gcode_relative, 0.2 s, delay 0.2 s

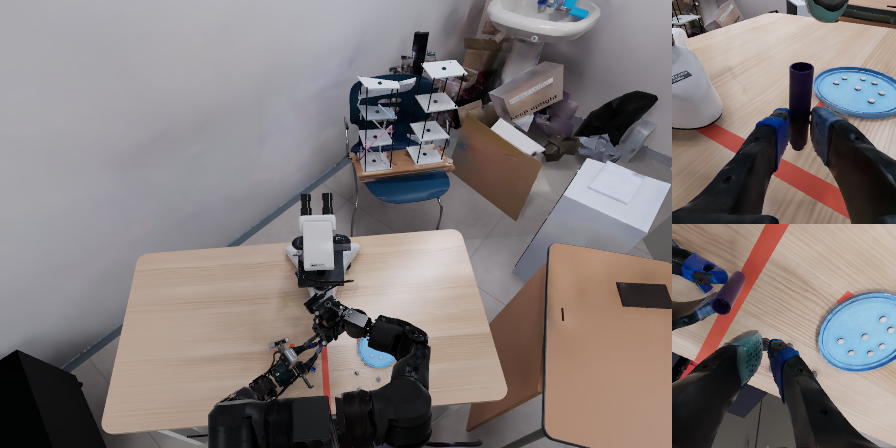R 271 -27 136, 0 1 -100, 54 -84 -1, 8. L 263 11 79, 54 -84 0, -84 -54 0, 13. Camera -114 -37 1285, 56 -3 -83, -9 -100 -2

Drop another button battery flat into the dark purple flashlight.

T1 G91 G1 X-0.4 Y7.9 Z-2.5 A0.0 B0.0 C0.0 S3.0
T2 G91 G1 X0.0 Y0.0 Z0.0 A0.0 B0.0 C0.0 S0.0
